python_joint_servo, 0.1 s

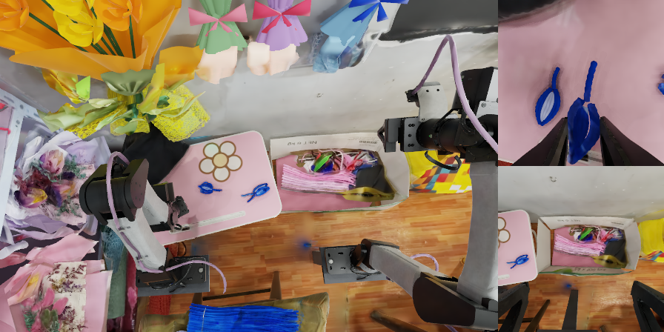R joints -12 75 90 -78 -6 -12, 281 -318 492, 46 0 -89, 2 -100 0, 90. L joints 4 124 14 38 -8 -18, 213 314 75, 30 16 -94, 40 -92 -2, 27. Camera 59 36 1029, 29 -1 -96, -6 -100 -1
right.servo_j([-0.211, 1.312, 1.566, -1.359, -0.101, -0.208])
right.gripper.move(0.090)
left.servo_j([0.073, 2.156, 0.240, 0.664, -0.136, -0.313])
left.gripper.move(0.027)

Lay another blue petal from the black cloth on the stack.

left.servo_j([0.124, 2.081, 0.272, 0.653, 0.123, 0.296])
left.gripper.move(0.022)
